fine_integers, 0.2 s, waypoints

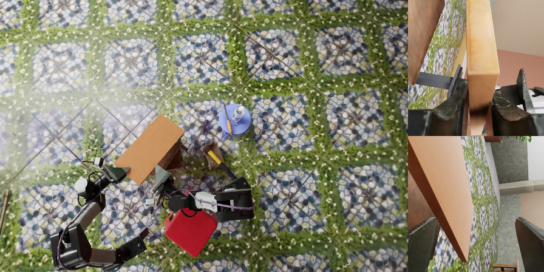R 266 -52 529, 90 41 -12, 23 -21 95, 82. L 352 83 484, 27 -95 -14, 10 -12 99, 15. Camera 165 -240 1483, 15 -8 -99, -49 -87 0
26580,-5205,52919,13232,15208,16198,8240,35173,8271,48361,16909,2943,1580,1547

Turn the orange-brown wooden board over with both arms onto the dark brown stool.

27057,-13188,51648,15668,13871,15292,8166,34698,8764,45649,16692,3055,2077,0
